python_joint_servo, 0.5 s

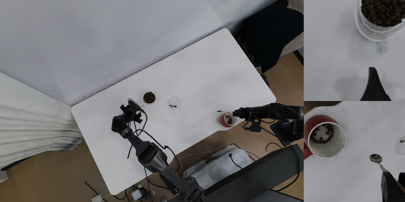R joints 44 82 -36 0 23 -102, 206 -96 245, 29 31 -90, 48 77 42, 10. L joints 20 147 -109 -42 59 110, 506 343 114, 23 -53 -82, -92 -38 -1, 45. Camera 273 373 1335, 19 -11 -98, -49 -87 0
right.servo_j([0.765, 1.432, -0.627, -0.002, 0.404, -1.774])
right.gripper.move(0.010)
left.servo_j([0.348, 2.561, -1.896, -0.740, 1.026, 1.928])
left.gripper.move(0.045)

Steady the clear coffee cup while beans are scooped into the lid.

right.servo_j([0.916, 1.417, -0.635, -0.146, 0.666, -1.571])
right.gripper.move(0.000)
left.servo_j([0.351, 2.551, -1.890, -0.735, 1.037, 1.929])
